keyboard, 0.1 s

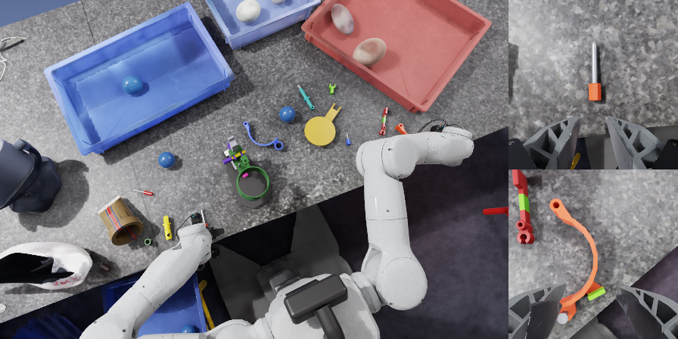R 599 1169 366, 5 96 26, 94 4 -34, 54. L -173 1190 66, -5 98 17, 97 0 25, 24. Camera 1257, 0 97 24, 100 0 0

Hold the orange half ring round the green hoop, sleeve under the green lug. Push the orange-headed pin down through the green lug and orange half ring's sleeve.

R> x4 L> w1
